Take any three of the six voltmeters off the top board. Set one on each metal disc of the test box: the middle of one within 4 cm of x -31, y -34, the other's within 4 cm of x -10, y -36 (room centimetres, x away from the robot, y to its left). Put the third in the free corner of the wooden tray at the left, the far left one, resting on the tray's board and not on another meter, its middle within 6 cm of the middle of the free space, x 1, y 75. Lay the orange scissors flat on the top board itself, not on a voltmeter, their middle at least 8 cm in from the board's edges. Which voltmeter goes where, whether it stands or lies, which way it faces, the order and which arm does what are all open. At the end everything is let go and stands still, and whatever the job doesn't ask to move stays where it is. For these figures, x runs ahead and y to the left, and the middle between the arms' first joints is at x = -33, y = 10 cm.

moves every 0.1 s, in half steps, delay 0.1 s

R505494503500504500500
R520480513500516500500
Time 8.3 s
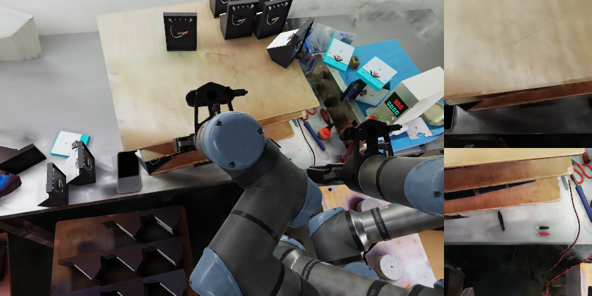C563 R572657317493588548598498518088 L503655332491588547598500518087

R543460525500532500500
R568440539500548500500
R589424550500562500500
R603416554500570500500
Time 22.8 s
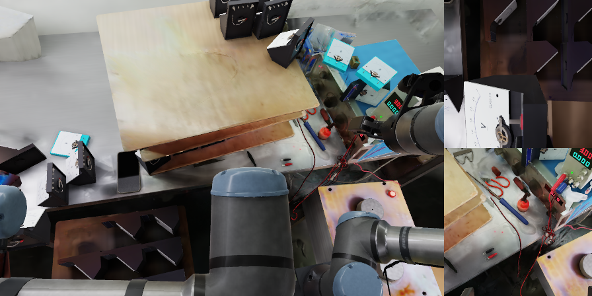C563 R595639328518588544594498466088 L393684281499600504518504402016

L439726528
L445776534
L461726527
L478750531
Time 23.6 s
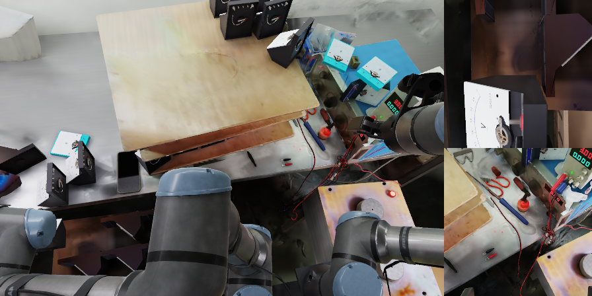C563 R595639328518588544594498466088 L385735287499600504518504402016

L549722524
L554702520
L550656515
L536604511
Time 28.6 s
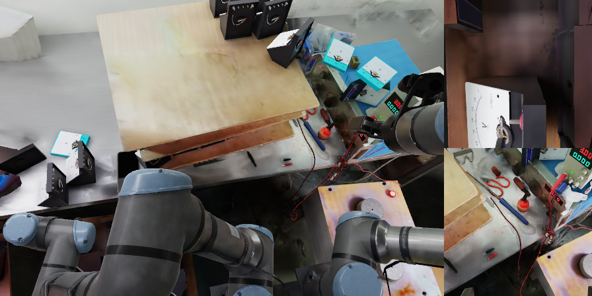C563 R595639328518588544594498466088 L393771291498600504518504402045

L500398500500500500540
L502366501500500500540
L504346500500500500540
L508336503500500500532
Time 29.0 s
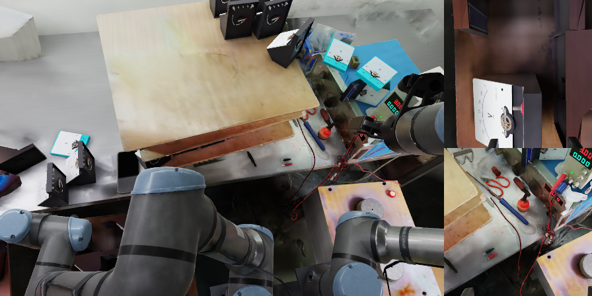C563 R595639328518588544594498466088 L393759291499600504518504402071

L511330502500500500516
L512330503
L514332504
L512358503
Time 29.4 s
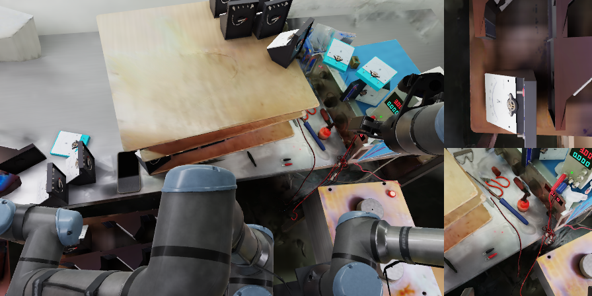C563 R595639328518588544594498466088 L394739291499600504518504402087

L511384502
L506422502
L503452502
L502472501
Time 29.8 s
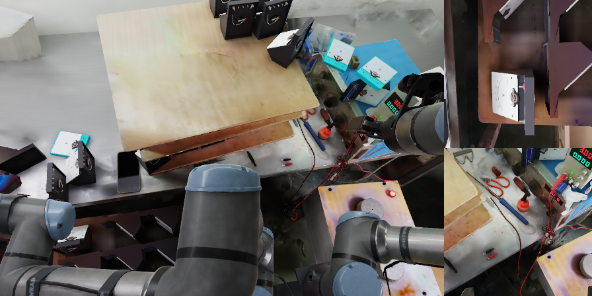C563 R595639328518588544594498466088 L395726291499600504518504402087

L502486501
L501492503
L499496502
hold
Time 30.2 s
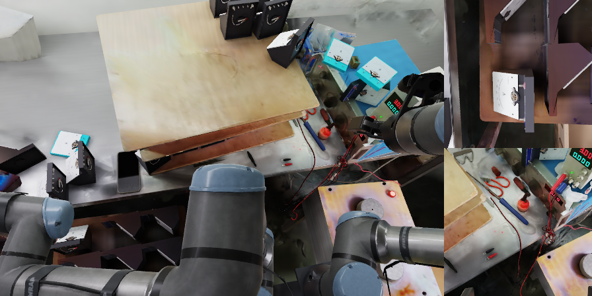C563 R595639328518588544594498466088 L395724292499600504518504402087

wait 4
R497496501
R488486504497502501500
R473470509492506502500
R452450519483510504500
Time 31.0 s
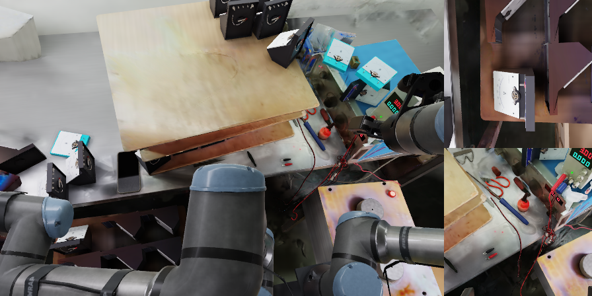C563 R594638328518588544594498466088 L395724292498600504518504402087

R428436537477514506500
R408426562472516510500
R392424597468518513500
R383430637466520519500
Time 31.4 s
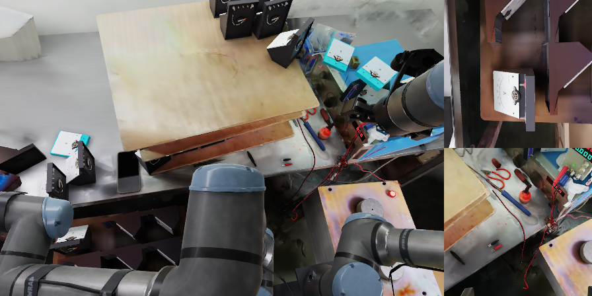C563 R585630333518593533592497461088 L395724292498600504518504402087

R386444681466522523500
R396462723468522527500
R427478686476516523500
R448498714481516526500
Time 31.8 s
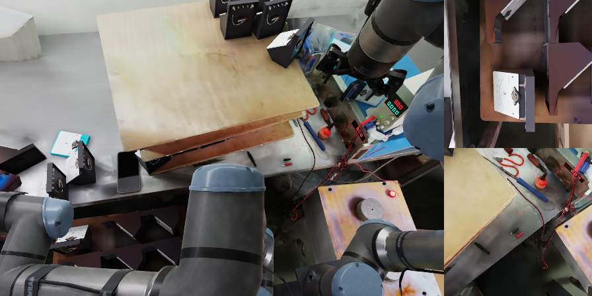C563 R571623354511598518588499453088 L395724292498600504518504402087

R474516736484516528500
R496532764485516531500
R507530714489512524500
R530542719493512526500
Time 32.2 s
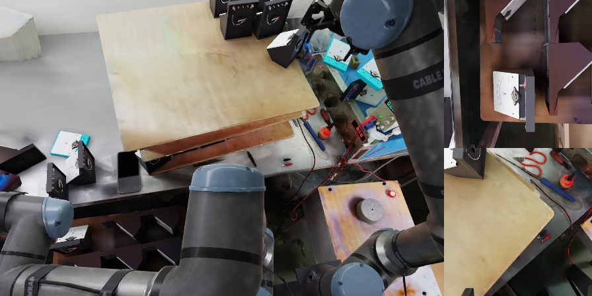C563 R568625381501599511585505447088 L395724292498600504518504402087

R550552711496510524500
R564558703496510524500
R568556682499510521500
R559546641499508516500
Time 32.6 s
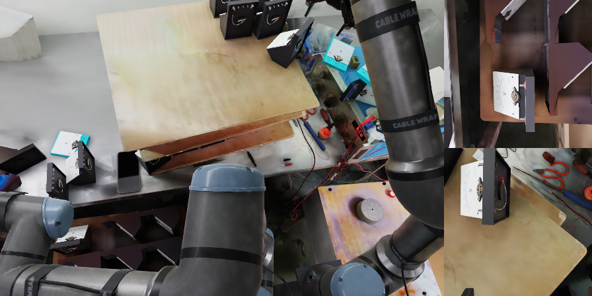C563 R573631406492599509582512444088 L395724292499600504518504402087

R543532592501504510500
R526520555500502507500
R515510529
R507506514
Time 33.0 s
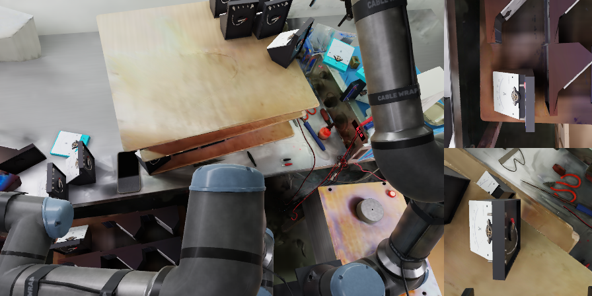C563 R578635416488599509580515442088 L395724292499600504518504402087

R503502507
R501502506
R501500503
hold
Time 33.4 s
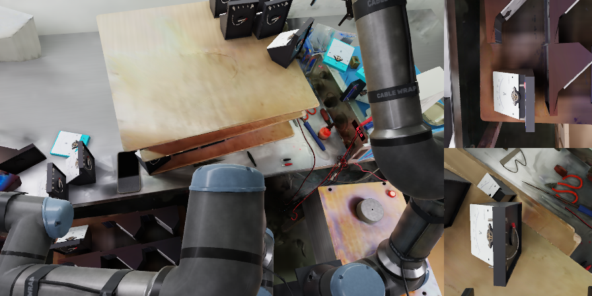C563 R579635417487599509580516442088 L395724292499600504518504402087

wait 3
R486548522497502493500
R460642558488504482500
R449690572484506478500
R454670561484506480500
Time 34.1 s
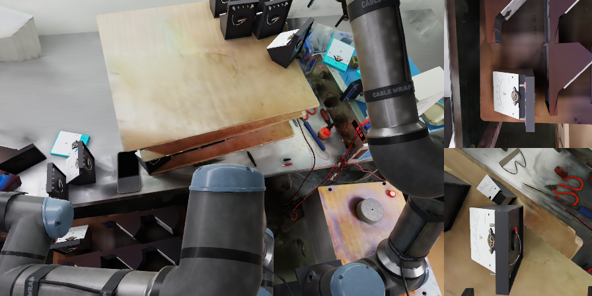C563 R577641420490599508580513441088 L395724292499600504518504402087

R467622540490504486500
R481572521494502491500
R491538511
R495518504
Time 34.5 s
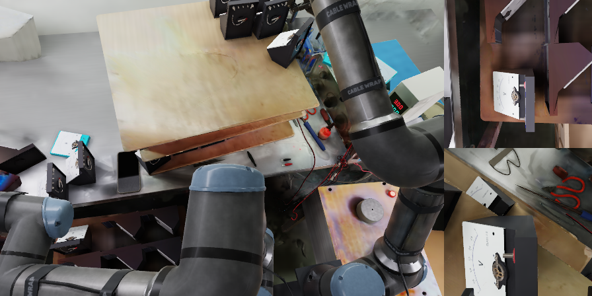C563 R573658426497600503579504439088 L395724292499600504518504402087

R499510502
R500504500
R500502500
hold
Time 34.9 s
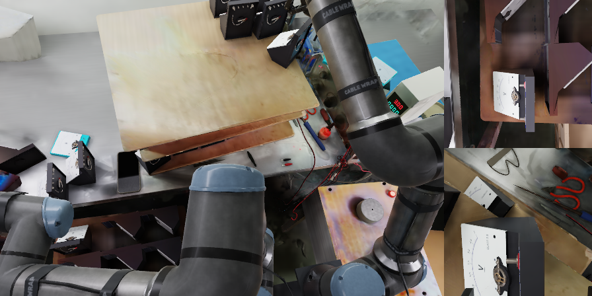C563 R572659427497600502579503439088 L395724292499600504518504402087

hold
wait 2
R500498500500500500460
R500498500500500500460
R500498500500500500460
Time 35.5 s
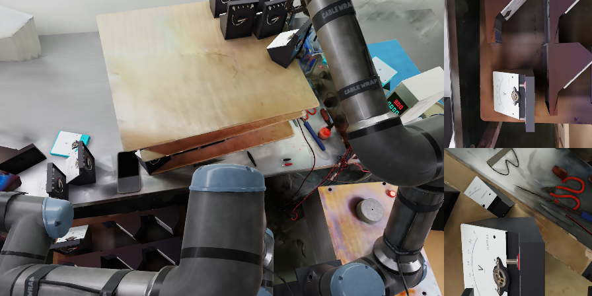C563 R572659427497600502579503439088 L395724292499600504518504402087

hold
R500500500500500500460
R500500500500500500460
R500500500500500500460
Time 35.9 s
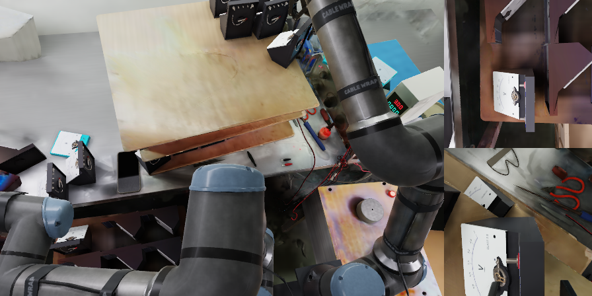C563 R572659427497600502579503439048 L395724292499600504518504402087

R500500500500500500460
R500500500500500500460
R500500500500500500466
R500500500500500500481
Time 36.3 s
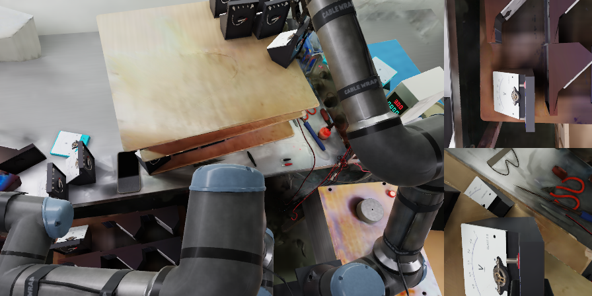C563 R572659427497600502579503439016 L395724292499600504518504402087

R500500500500500500485
R500500500500500500485
R500500500500500500485
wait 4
R505488489
R507474478
R518442450
R528412427
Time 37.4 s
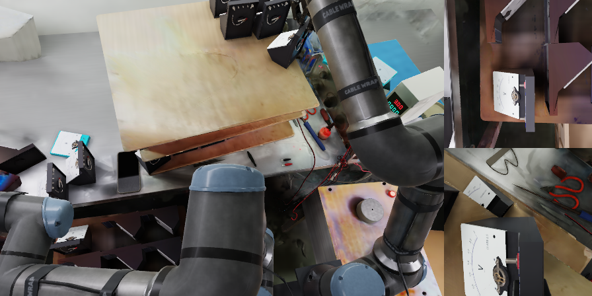C563 R573658425498600502579503439016 L395724292498600504518504402087

R535388408
R538374396
R535386406
R530402420
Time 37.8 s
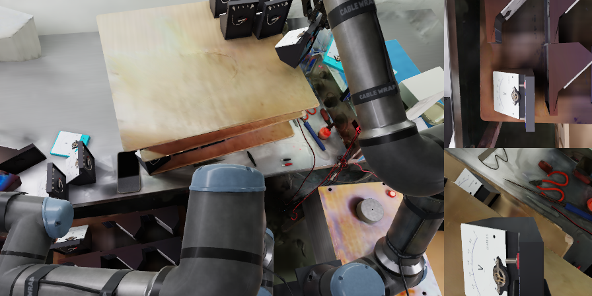C563 R576647416498600502579503439016 L395724292498600504518504402087

R521432445
R514458464
R509476479
R505486489
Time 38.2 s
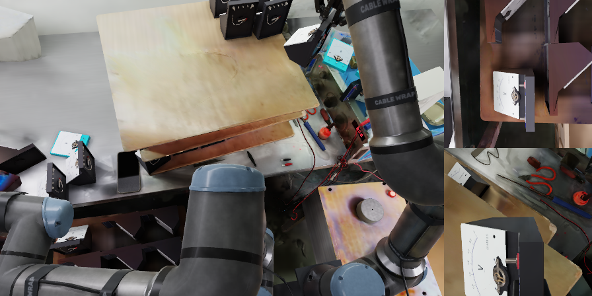C563 R579638409498600502579503439016 L395724292498600504518504402087

R502490494
R502492497
R501494498
R501496498
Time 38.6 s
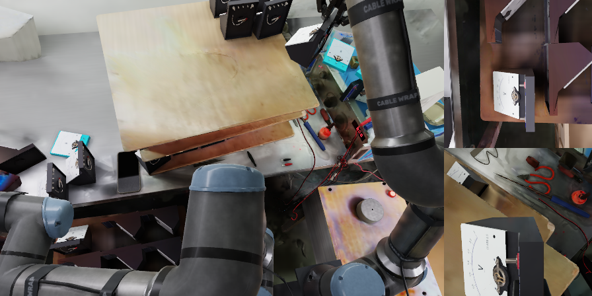C563 R579637408497600502579503439016 L395724292498600504518504402087

hold
hold
hold
hold
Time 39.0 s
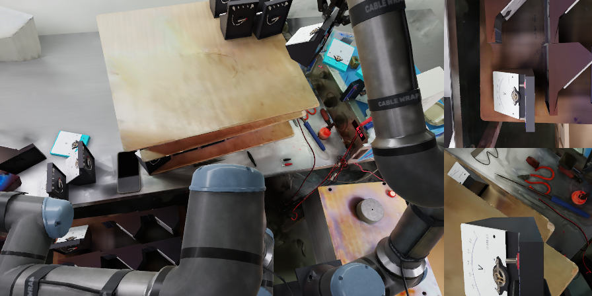C563 R579636408497600502579503439016 L395724292498600504518504402087

hold
R504502498500502500490
R517502492500506500490
R536500481500514500490
R562500464500526500490
R588500445500536500490
R611504424500546500490
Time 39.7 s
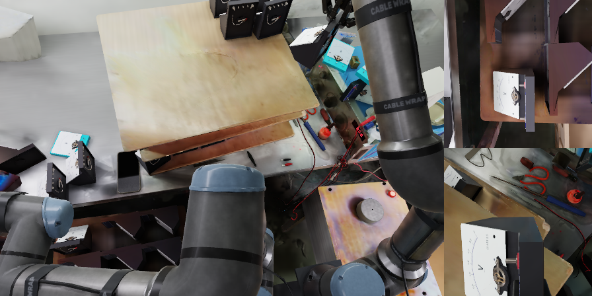C563 R585636405497600502575503434016 L395724292498600504518504402087

R631510404500556500490
R648518381500564500490
R659530360500572500490
R667542337498578499490
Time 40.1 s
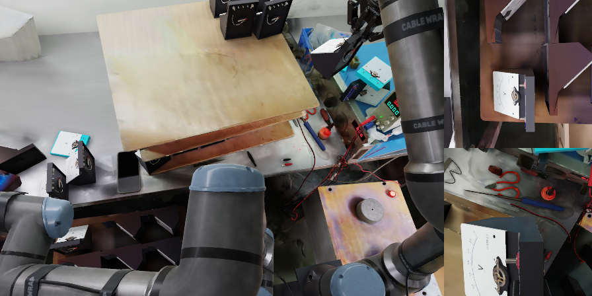C563 R601637393498600503557503418016 L395724292498600504518504402087

R669558316498584499490
R628550354498566499490
R625564340500570500490
R622580326500574500490
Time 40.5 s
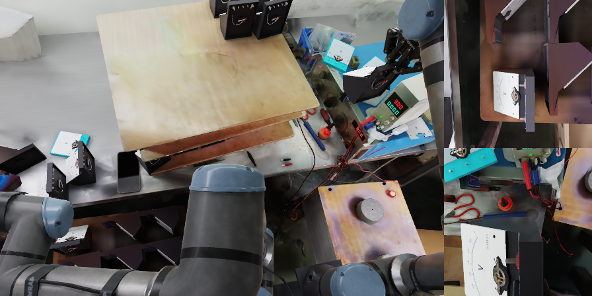C563 R619643373499600503529503404016 L395724292498600504518504402087

R625602300500582500490
R598586337500566500490
R592602324500570500490
R585618312500574500490
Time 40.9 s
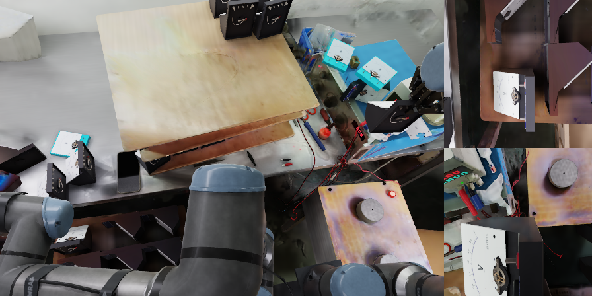C563 R633654352500600503499503400016 L395724292498600504518504402087

R583642294500582500490
R563616336500566500490
R555630331501568498490
R546642330501568498490
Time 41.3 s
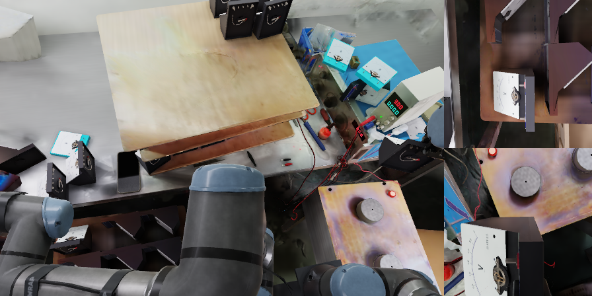C563 R642668329501600503469503405016 L395724292498600504518504402087

R542658320501572498490
R536670319500574500490
R527672325500572500490
R519666341500568500490
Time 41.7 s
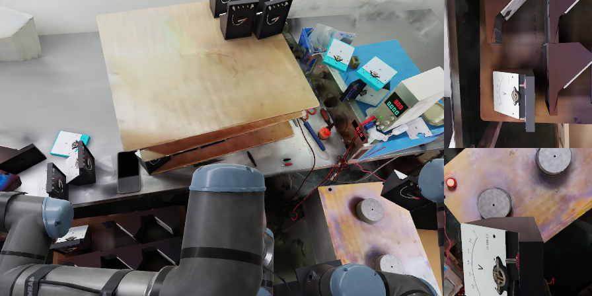C563 R647687308502600503442503419016 L395724292498600504518504402087

R512654363500560500490
R507634386500552500490
R504610410500542500490
R501580436500530500490
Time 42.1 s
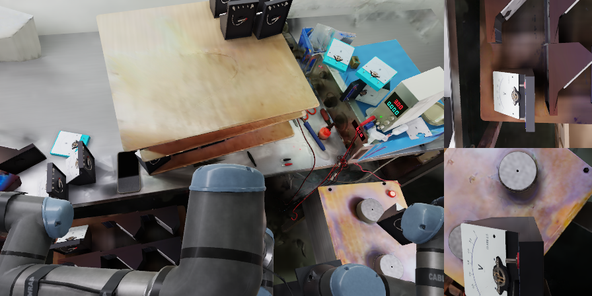C563 R649703293502600502426503433016 L395724292498600504518504402087

R500552460500520500490
R500530478500510500490
R500516488
R500506496
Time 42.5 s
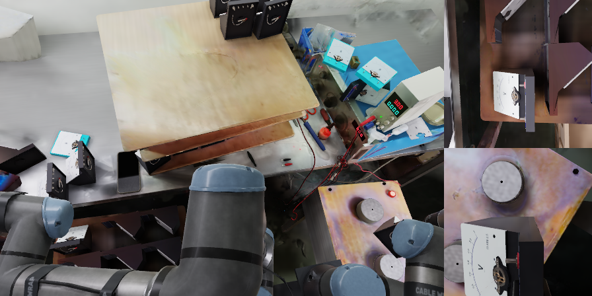C563 R649711287503600502419503441016 L395724292498600504518504402087

hold
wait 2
R504506500
R517522504
R533546504
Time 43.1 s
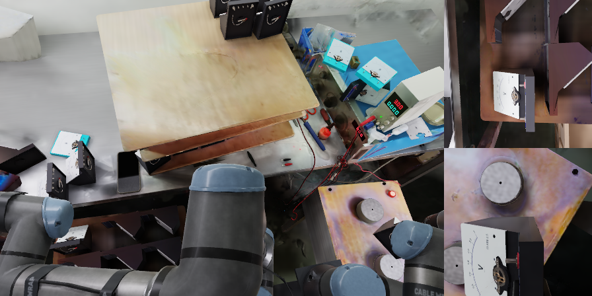C563 R649712287503600503419504442016 L395724292498600504518504402087

R554574501
R572600492
R585624476
R589640455
